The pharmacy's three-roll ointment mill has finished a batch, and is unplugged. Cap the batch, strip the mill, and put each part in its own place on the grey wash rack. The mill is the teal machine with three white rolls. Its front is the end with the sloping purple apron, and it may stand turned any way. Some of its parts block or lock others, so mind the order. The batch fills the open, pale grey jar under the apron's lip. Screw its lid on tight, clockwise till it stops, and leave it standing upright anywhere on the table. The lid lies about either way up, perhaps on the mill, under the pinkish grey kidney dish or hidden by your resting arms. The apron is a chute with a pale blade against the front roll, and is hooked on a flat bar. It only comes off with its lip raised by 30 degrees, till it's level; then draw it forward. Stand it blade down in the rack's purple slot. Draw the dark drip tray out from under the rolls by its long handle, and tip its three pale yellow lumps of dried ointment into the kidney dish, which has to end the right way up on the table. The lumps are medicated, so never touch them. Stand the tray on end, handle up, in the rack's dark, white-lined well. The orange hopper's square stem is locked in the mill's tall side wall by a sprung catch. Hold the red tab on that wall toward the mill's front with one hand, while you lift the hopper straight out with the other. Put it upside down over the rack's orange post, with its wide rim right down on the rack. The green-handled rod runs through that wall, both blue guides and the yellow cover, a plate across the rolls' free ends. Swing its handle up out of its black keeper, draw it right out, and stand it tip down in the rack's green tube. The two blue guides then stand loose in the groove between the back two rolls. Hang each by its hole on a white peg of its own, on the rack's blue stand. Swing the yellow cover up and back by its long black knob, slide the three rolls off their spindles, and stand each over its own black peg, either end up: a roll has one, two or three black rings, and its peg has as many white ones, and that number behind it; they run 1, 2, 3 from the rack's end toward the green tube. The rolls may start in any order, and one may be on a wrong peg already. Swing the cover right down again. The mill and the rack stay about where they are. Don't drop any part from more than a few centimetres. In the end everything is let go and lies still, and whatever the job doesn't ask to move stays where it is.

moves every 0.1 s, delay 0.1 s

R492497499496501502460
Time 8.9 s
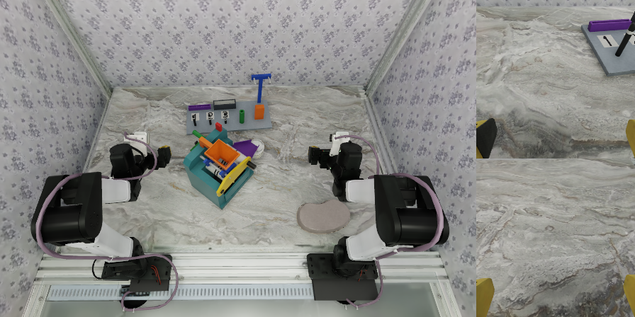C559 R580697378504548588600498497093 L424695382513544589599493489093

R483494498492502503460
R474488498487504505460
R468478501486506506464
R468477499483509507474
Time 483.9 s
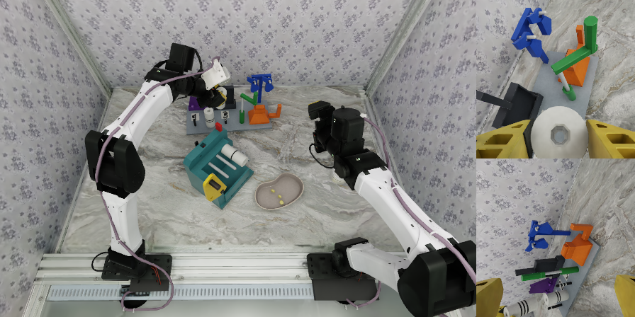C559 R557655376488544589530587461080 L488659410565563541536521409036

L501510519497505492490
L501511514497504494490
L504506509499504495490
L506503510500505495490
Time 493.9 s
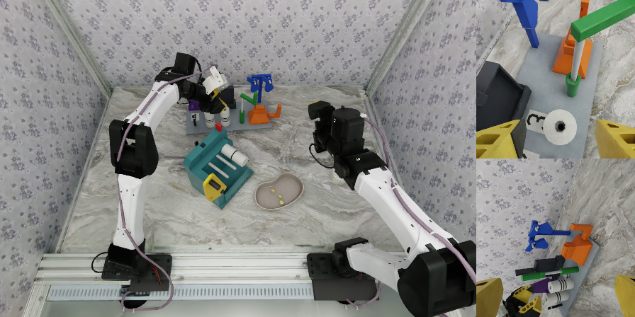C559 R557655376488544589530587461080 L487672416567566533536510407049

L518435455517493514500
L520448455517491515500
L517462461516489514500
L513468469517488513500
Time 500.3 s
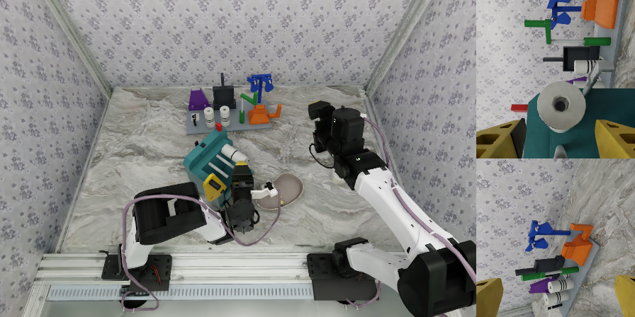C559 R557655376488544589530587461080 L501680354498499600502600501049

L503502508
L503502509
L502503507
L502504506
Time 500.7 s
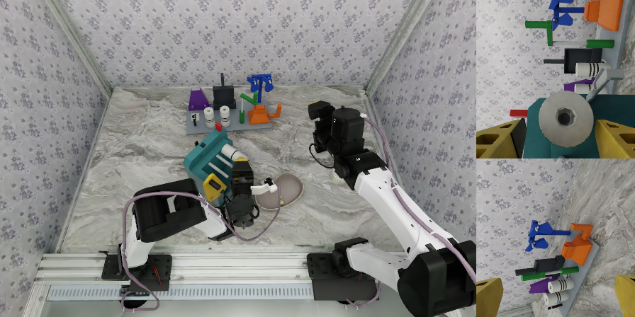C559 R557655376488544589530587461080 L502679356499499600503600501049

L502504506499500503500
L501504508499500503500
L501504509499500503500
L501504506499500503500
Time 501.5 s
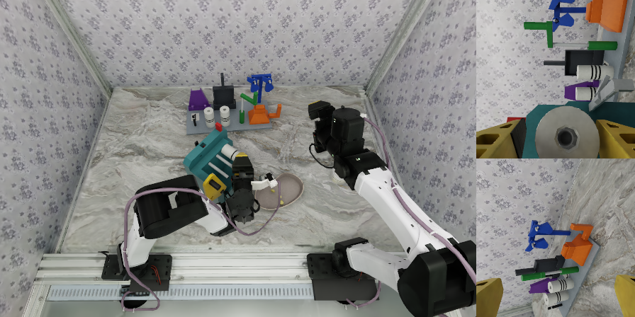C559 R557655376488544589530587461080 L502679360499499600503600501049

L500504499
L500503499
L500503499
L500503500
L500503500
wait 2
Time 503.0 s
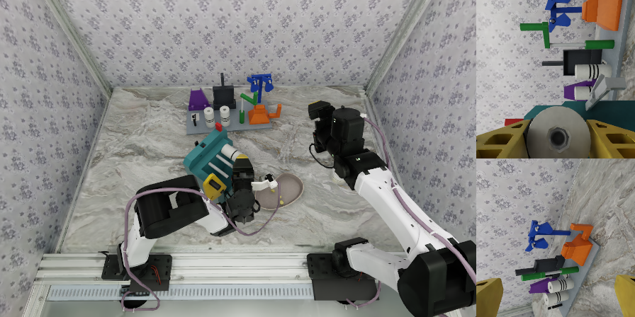C559 R557655376488544589530587461080 L502680360499500600500600500036

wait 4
L511499490
L522499481500501499490
L529499475
L533500471
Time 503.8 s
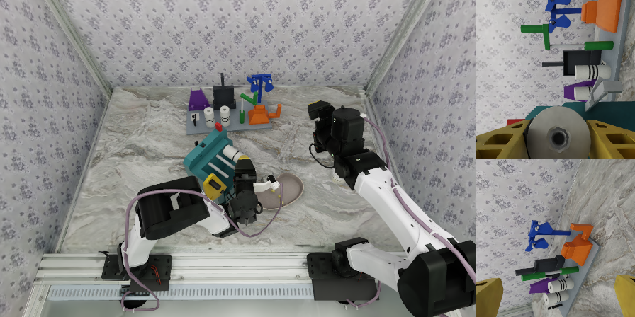C559 R557655376488544589530587461080 L505680357498500600500600500036

L532500473
L530500475
L530500474
L532500473
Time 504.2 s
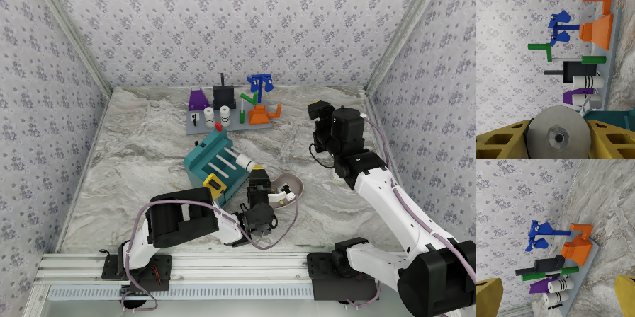C559 R557655376488544589530587461080 L515680349499499600501600501036

L527498477
L518496482499499501490
L504488492498498499490
L497481500498497497490
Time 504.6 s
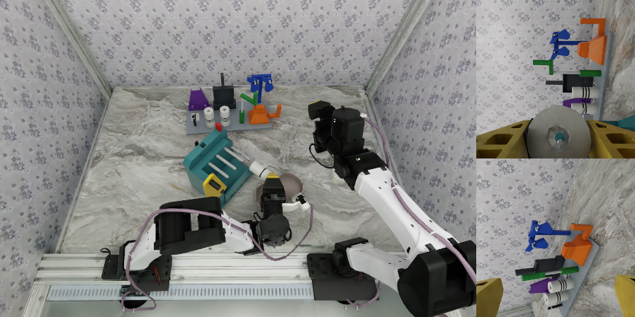C559 R557655376488544589530587461080 L525680342502500600502600500036

L493465505498498492490
L491446508498499485490
L490438511497500482490
L489439516495500481490
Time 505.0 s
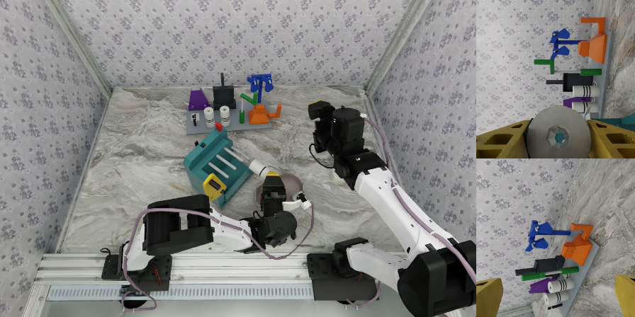C559 R557655376488544589530587461080 L524674343502503600504600497036

L491456514496500486490
L490463516495500487490
L488466518493501488490
L488465519494501488490
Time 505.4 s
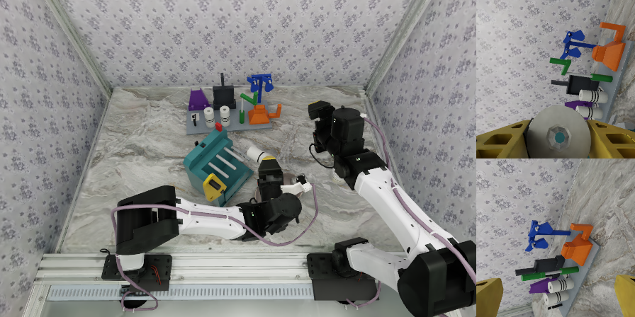C559 R557655376488544589530587461080 L522662347503507600518598492036

L483457523493500485490
L481456525492500483490
L480457528491501483490
L477460531490501483490
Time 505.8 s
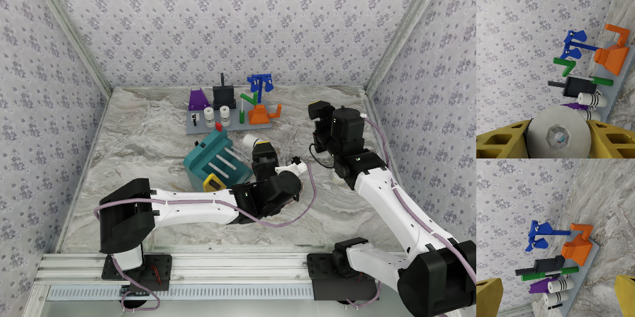C559 R557655376488544589530587461080 L518652357504517598529594483036

L476463531490502483490
L476465531490502483490
L483471520493502487490
R492500492503498500476 L483472520493503486490
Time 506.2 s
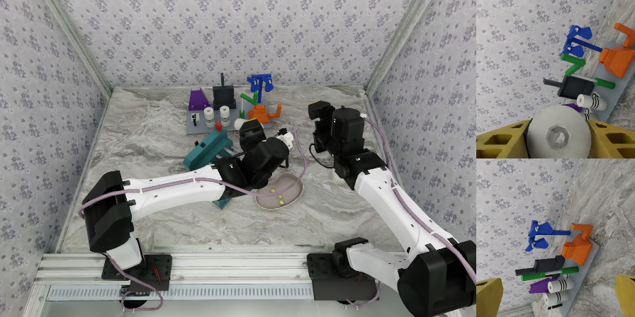C559 R557655376488544589530587461080 L511647368506528596540587472036

R483500483505495499476 L481472523493504485490
R478499476507493499487 L476469530492504483490
R483495481507495499500 L479466523495502485490
R484491480510496499500 L481466521496503484490
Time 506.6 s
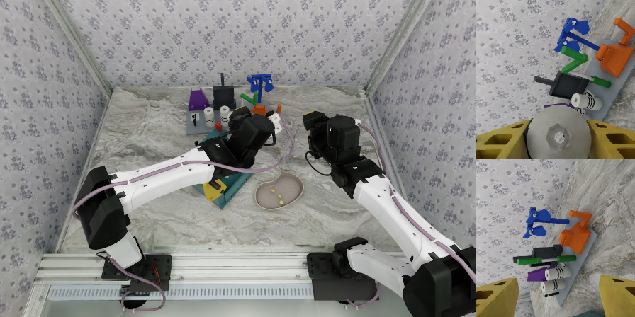C559 R551656371482543589533587464057 L505647376509537592545581463036

R482492477511496498500 L482470521495505484490
R476495470512494498500 L479471526494506483490
R485493479510497498500 L480469521497503485490
R487492480511497498500 L482471520498504485490
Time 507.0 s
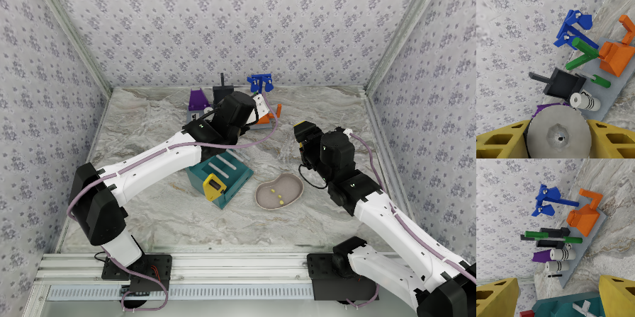C559 R542656362473535590536590476057 L496646387514547587553571454036

R485493478512497498500 L483475520498506484490
R478495470513495497500 L480476525496507483490
R487493480510497498500 L482473521499504485490
R489492481511498499500 L484475521500505485490
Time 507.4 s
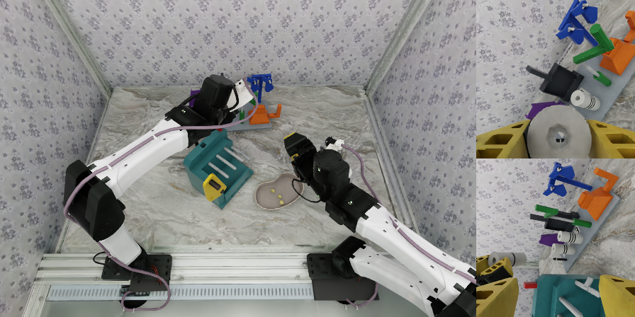C559 R534655353465528589540591487057 L488646395520552583560560447036

R487493480512498499500 L486485521499507485490
R479496471512496498500 L482491525497508484490
R487494480510498499500 L485489522499505487490
R490492482511500499500 L486494522499505487490
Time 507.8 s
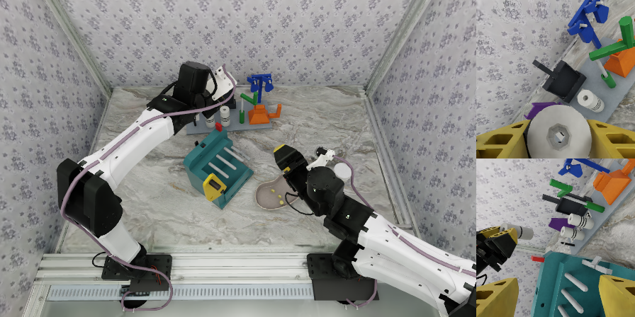C559 R526655345457521588542591498057 L479647401528555579565550442036

R489493480512499499500 L489498520498506486490
R481495471512496499500 L484501524497506485490
R489494480510499500500 L486496521500504488490
R490492482510500500500 L486497520501503487490
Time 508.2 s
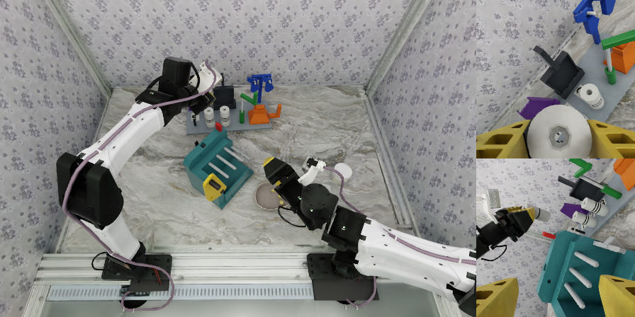C559 R519655337451514586542590510057 L472654406535559573568537437036

R488493480511499500500 L488498518501504486490
R480497472512496499500 L484504521500504484490
R487499481509499498500 L487502520502503487490
R488497482509499499500 L486507518502501488490
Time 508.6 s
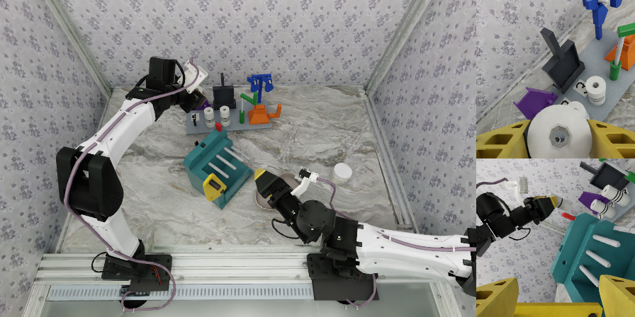C559 R512654329445506583541589521057 L465659410541561568572525435036

R485496479510498499500 L489510515502502487490
R480497472511496499500 L486516516501501486490
R477498470512495499500 L484521517501500487490
R480496472512496500500 L487520515501500489490
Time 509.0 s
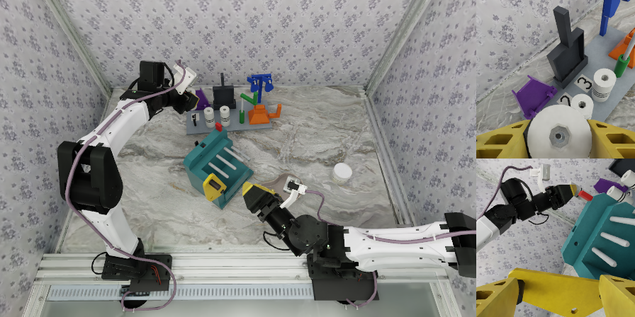C559 R504654320438501579542585532057 L459666413545561566575513436036

R483493475511497501500 L494513512503501491490
R486492482509498502500 L500506511505502493490
R488492488508498502500 L503503511506502495490
R489492492506499501500 L503502511506502496490
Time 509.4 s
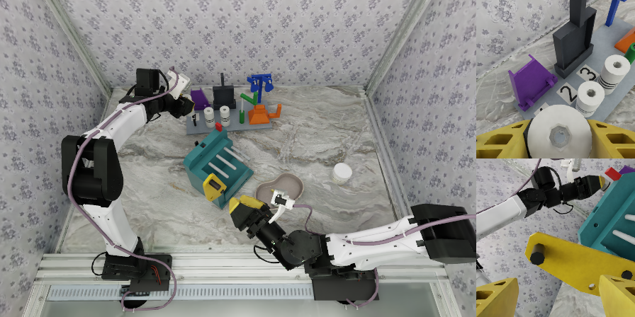C559 R497654313434494575540581542057 L457673414548561564577506436036

R489492492505498501500 L502502510505502497490
R491492493504498501500 L501500508505502498490
R492491497503499501500 L501497507506502498490
R492491500 L501494507506501498490
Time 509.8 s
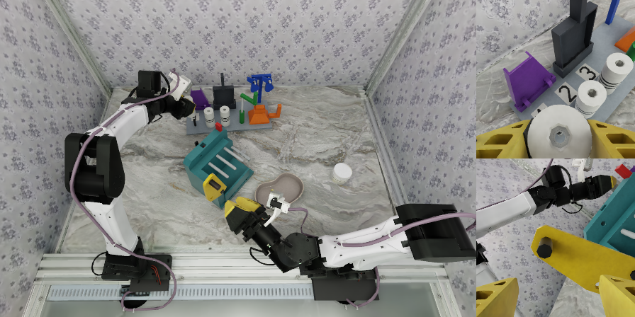C559 R495654312433491574540580545057 L457675415548561563577505436036

R491492502 L501493507507501498490
R490493504 L501493507506501498490
R489495505 L501493507506502498490
R491495504501500500500 L500493506506501498490
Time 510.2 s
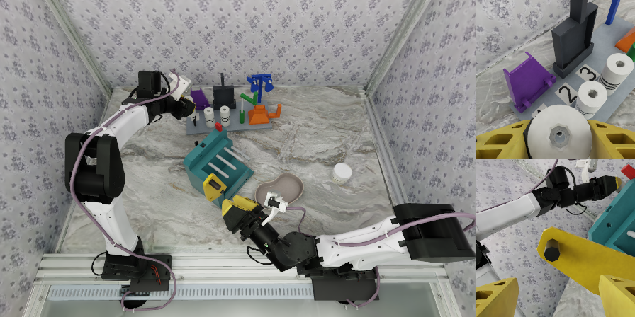C559 R493652313433490574539580546057 L457675415549560563577505436036

R492497501 L500494506505501499490
R494497500 L500497504504501500490
R495497500 L501497503
R496496500 L500498501
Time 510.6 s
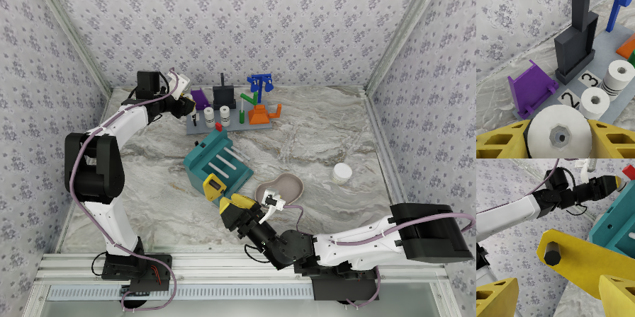C559 R492652314434491574540580546057 L457673417550557566576507436036

R496496500
R497497500
R498499500
hold
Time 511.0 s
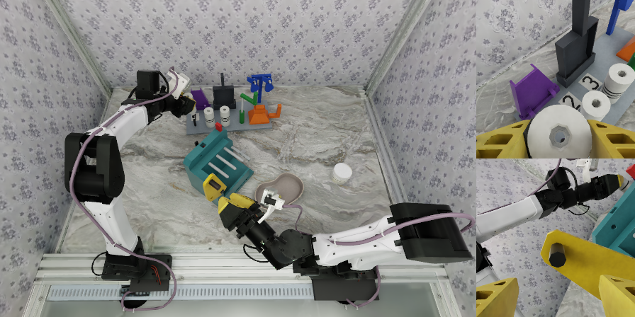C559 R491651314433490574539580546057 L457673417550556566576507436036

hold
hold
hold
L500506499498500500490
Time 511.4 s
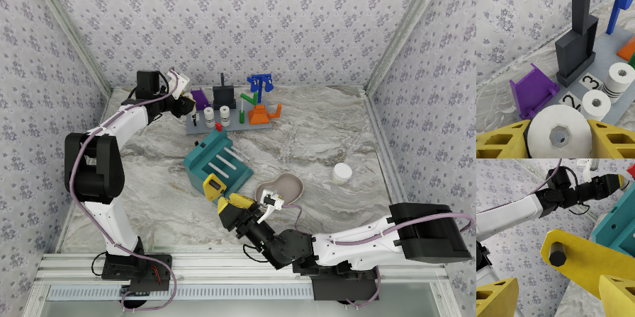C559 R491651314433490574539579547057 L457673417550556566576508435036

L501510499
L501512499
L501511499
L501508501498500500490
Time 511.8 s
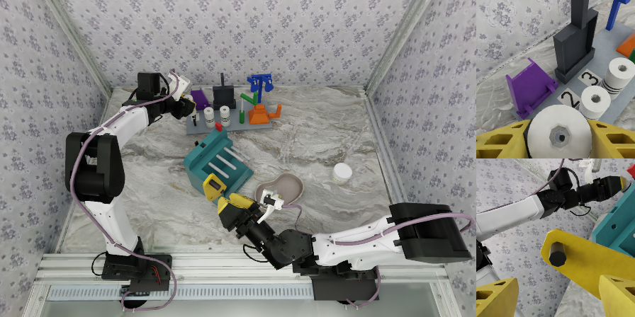C559 R491651314433490574539579547057 L457677416550558564576506435036

L501506502
L502506502
L502506502
L502503502
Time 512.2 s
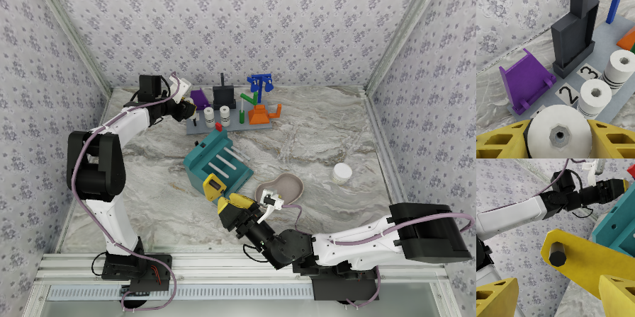C559 R491651314433490574539579547057 L457679416550559563576506435036

L502502502
L501500502
L502499502
L502500502
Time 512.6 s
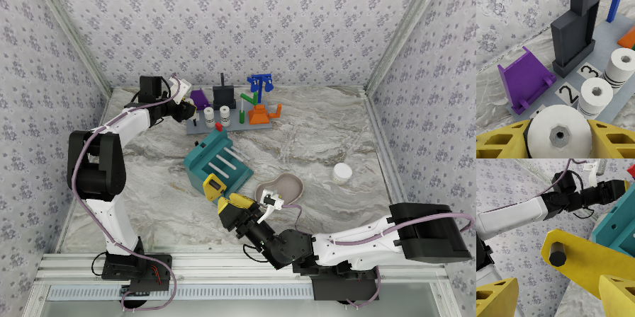C559 R491651314433490574539579547057 L457679416550559564576506435036

L502500501
hold
hold
hold
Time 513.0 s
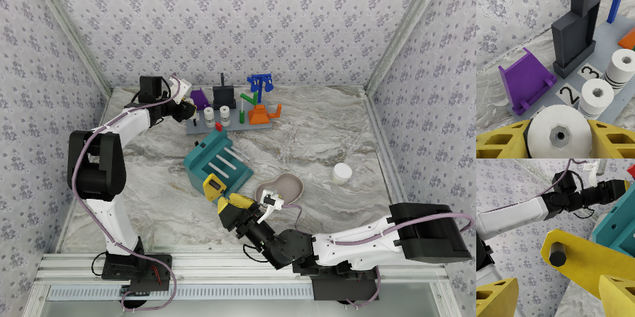C559 R491651314433490574539579547057 L457679416550558564576506435036

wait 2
L501506500498500500490
L500511500496500500490
L500517501496500500490
L500520501496500500490
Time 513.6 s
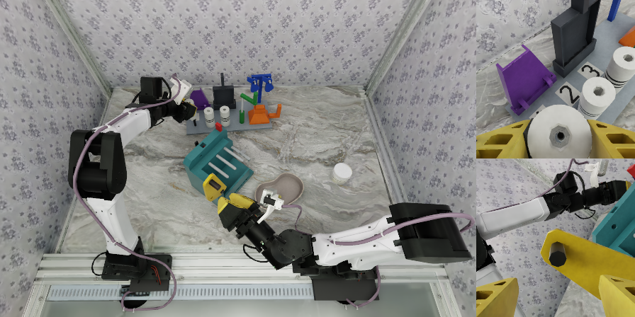C559 R491651314433490574539579547057 L458682417550559563576505435036

L500523501495499501490
L499523502495499501490
L499521501495499501490
L498514501497499501490
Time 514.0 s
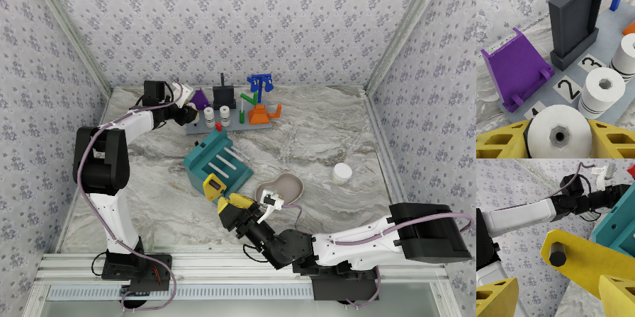C559 R491651314433490574539579547057 L458688418550561561576503435036

L499512500497499501490
L499515501496499501490
L499517501496499501490
L499520501496499501490
L499522502495499501490
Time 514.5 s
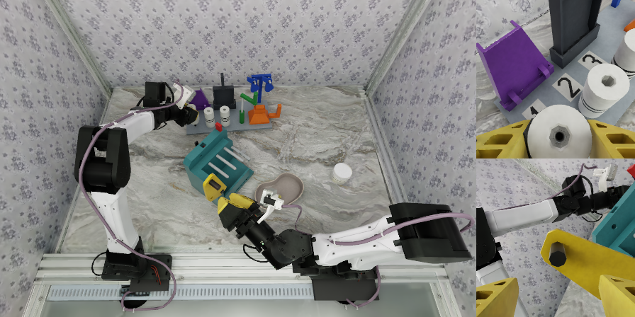C559 R491651314433490574539579547057 L458689418550561561576503435036

L499523502495499501490
L499515501496499501490
L499505501
hold
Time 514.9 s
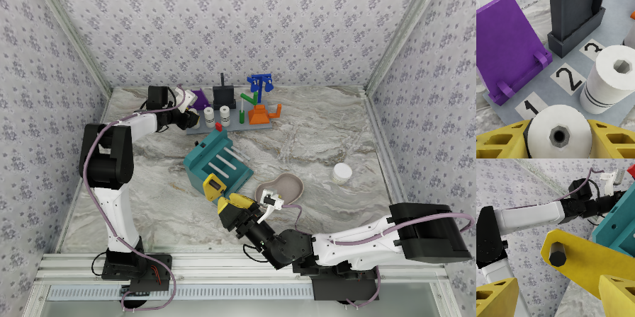C559 R491651314433490574539579547057 L458696418550563559576500435036

hold
hold
hold
hold
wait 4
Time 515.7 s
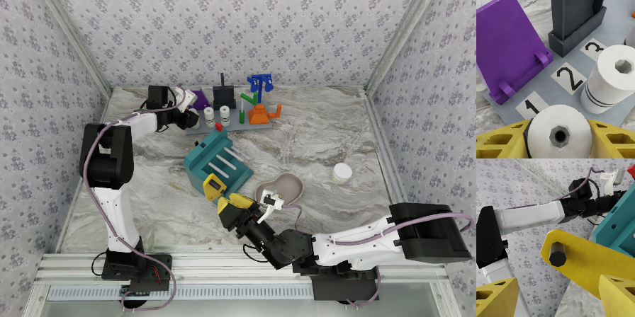C559 R491651314433490574539579547057 L458696418550564558576500435036

hold
hold
L499499500500500501519
L499499500500500501519
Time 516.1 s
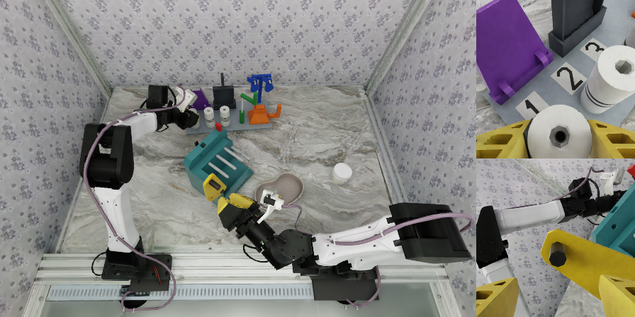C559 R491651314433490574539579547057 L458696418550564558576500435036

L499500500500500501517
hold
L500502498
L501501498
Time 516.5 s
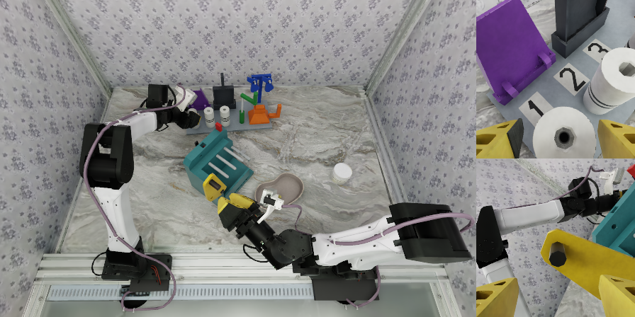C559 R491651314433490574539579547057 L457695419549565559576501436053

R496499504 L497492493
R493499508 L493482489
R489498511 L489472484
R487499510 L486459481
R485500509500497500500 L483449479503500499500
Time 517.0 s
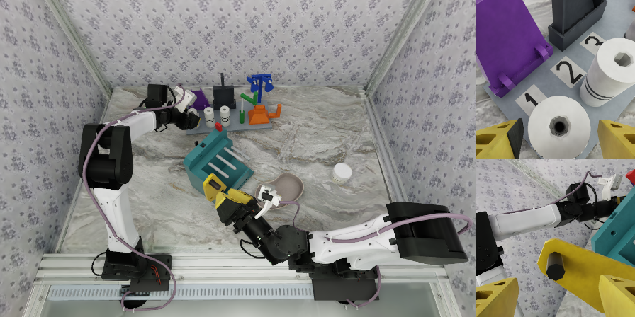C559 R489650318435489576541579546057 L455693416548567557577500436053

R485501509500496500500 L483449476503501499500
R485501508500496500500 L487455474
R487499506499496501500 L490464475499503498500
R488498503499496502500 L492471477498503498500
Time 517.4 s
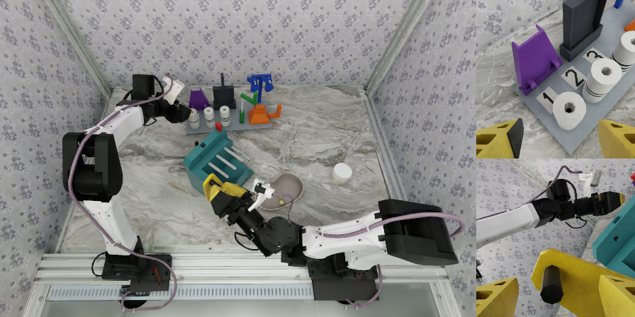C559 R486650322435490575541578546057 L451679413547564560578503437053

R492500501499496501500 L495478482499503498500
R494503499499497500500 L496475486
R496502498 L497470489502502498500
R496502498 L497467490503502498500
